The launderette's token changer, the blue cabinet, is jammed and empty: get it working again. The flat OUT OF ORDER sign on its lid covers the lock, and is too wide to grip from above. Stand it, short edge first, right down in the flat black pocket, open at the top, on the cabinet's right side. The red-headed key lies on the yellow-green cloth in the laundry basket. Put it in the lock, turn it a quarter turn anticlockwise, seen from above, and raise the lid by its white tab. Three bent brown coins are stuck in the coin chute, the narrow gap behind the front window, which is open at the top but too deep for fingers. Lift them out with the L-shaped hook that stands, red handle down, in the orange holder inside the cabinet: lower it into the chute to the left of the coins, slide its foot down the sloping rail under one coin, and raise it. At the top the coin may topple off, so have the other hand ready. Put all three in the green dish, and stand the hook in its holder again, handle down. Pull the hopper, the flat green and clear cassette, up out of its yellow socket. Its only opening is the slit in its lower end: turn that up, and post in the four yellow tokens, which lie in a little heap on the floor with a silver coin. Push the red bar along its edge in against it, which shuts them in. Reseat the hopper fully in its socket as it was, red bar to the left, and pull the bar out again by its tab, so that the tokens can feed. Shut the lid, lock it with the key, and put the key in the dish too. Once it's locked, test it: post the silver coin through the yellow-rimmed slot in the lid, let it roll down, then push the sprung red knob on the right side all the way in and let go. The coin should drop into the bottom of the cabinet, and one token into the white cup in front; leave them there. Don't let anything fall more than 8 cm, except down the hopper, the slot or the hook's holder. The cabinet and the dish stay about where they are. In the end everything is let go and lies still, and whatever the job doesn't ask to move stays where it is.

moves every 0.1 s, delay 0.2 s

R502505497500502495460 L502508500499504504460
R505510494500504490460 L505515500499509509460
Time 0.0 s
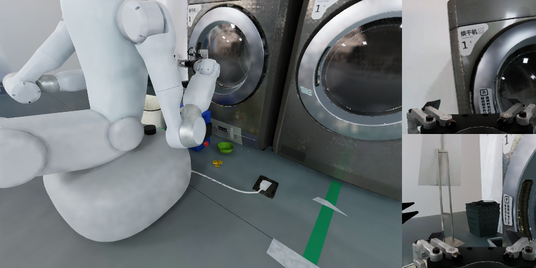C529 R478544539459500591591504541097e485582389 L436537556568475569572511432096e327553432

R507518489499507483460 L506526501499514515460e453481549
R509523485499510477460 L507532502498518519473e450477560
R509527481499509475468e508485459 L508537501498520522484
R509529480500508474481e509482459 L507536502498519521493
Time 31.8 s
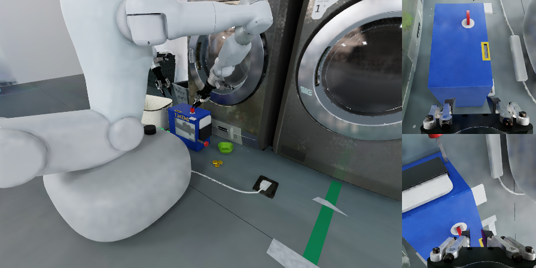C529 R490611518443578526422460451018e547497429 L447608565538586466436498423050e345499554

R509500484499518521500
R510502482498519521500
R509502483499518521500
R508504482499518521500
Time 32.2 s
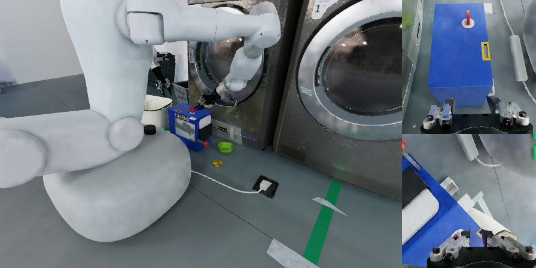C529 R492610512431559540429436472018e549506415 L447608565538586466436498423050e345499554

R508507481499518520500
R507508480499518520500
R507509480498518521500
R506511480499518521500
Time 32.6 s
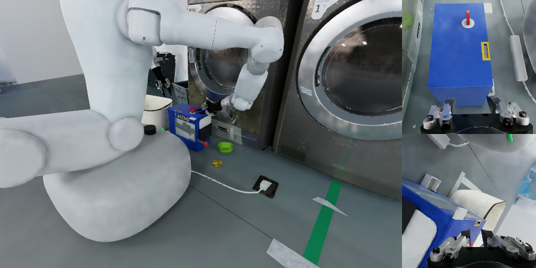C529 R493612504428538558447416490018e549515403 L447608565538586466436498423050e345499554

R505513481499518520500
R500516487500517520500
R498516495502517520500
R494516503502515518500
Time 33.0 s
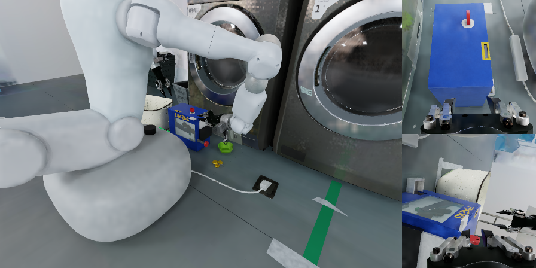C529 R495616498437518576474403502018e545526396 L447608565538586466436498423050e345499554

R492515508502513516500e483537502
R493509509503509511500e487528502
R496505506502505506500
R501501505501503502500
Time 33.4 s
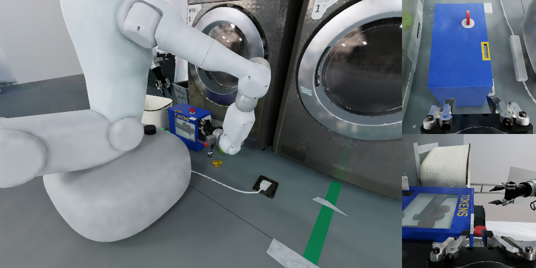C529 R492623499450503586498400502018e541538396 L447608565538586466436498423050e345499554

R501500502
R500499501
hold
hold
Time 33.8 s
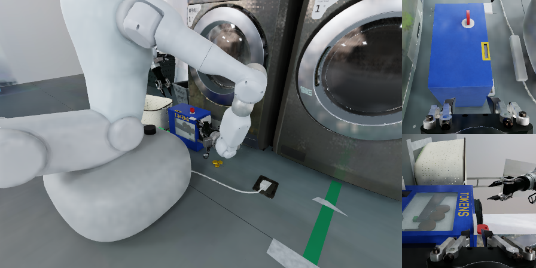C529 R492623500452502588499400501018e539542397 L447608565538586466436498423050e345499554

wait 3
R496500506
R493500512
R489499519
R488499522
R490498519
R492499514
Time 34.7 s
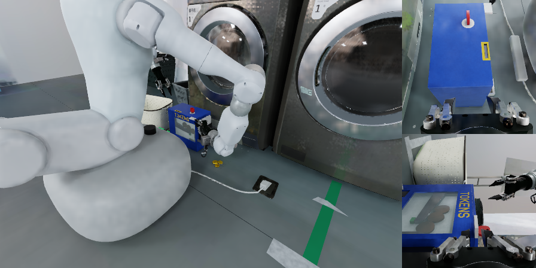C529 R489623506452502588499400502018e538543399 L447608565538586466436498423050e345499554

R497494508497500503500
R500488504494501506500
R502481501491502508500
R502478501489502510500
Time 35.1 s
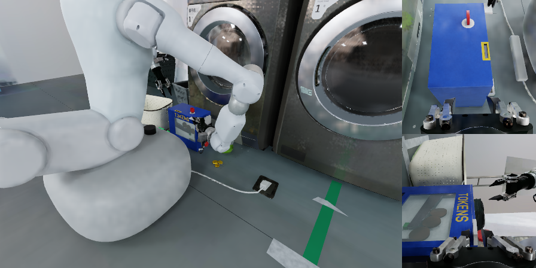C529 R487621510453504588503400506018e539541400 L447608565538586466436498423050e345499554

R504470504487503513500
R506467506485504516500
R510460511482504519500
R514456515480505521500
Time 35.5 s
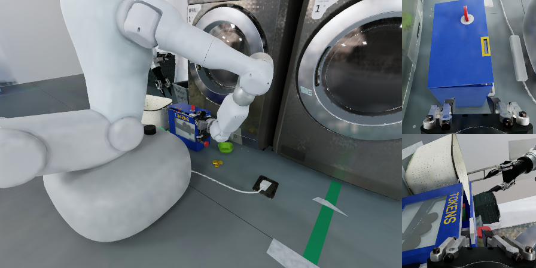C529 R488612512455515588522406527019e543531393 L447608565538586466436498423050e345499554

R520452523479506523500e505470482
R522455527477506526500e504475490
R527458533479506527500
R530464536480506526500
